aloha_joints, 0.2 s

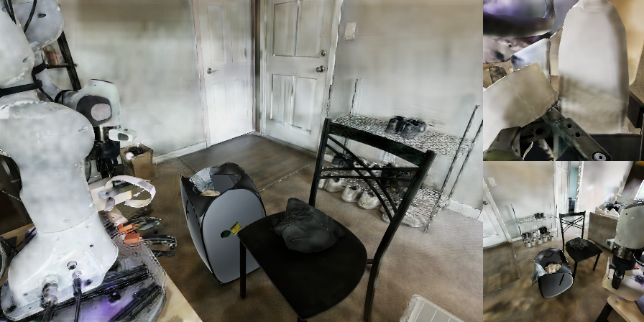R joints 23 -5 39 -167 27 154 27, 142 263 35, -17 -3 -99, -17 98 -1, 68. Camera 2 -571 479, 59 67 -45, 74 -68 -3
[0.399, -0.095, 0.675, -2.920, 0.474, 2.695, 0.470, 0.77]

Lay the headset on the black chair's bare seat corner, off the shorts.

[0.438, -0.299, 0.658, -2.918, 0.544, 2.506, 0.422, 0.31]
